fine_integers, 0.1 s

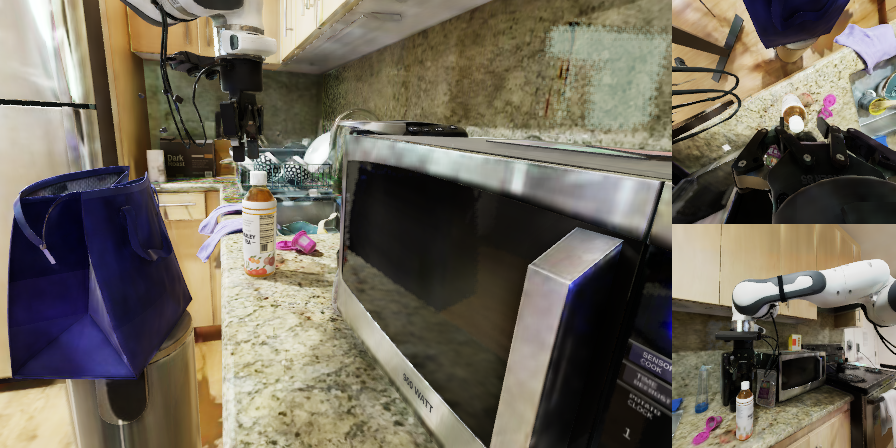R 716 120 235, 2 -3 -100, 83 56 0, 61. Camera 325 -487 307, 70 66 -27, 69 -72 4
71635,12048,23540,14582,27470,-284,6066

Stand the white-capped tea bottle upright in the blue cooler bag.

73268,9656,22792,14347,27925,-4,6043
